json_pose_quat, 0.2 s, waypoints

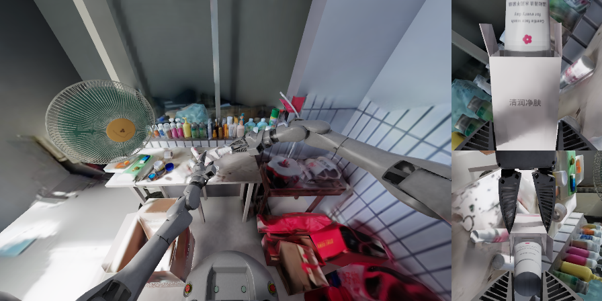R 639 -14 235, 41 71 -57, 21 53 82, 28. L 674 134 132, 98 -14 -12, -18 -54 -82, 65. Base. Camera 54 25 678, 78 0 -62, 0 -100 0
{"right": {"position": [0.639, -0.014, 0.235], "rotation": [0.140, 0.193, 0.864, 0.443], "gripper": 0.028}, "left": {"position": [0.674, 0.134, 0.132], "rotation": [0.269, -0.635, 0.397, -0.606], "gripper": 0.065}, "base": [0.000, 0.000, 0.000]}

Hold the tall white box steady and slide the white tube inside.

{"right": {"position": [0.645, 0.009, 0.219], "rotation": [0.139, 0.183, 0.867, 0.442], "gripper": 0.012}, "left": {"gripper": 0.063}}
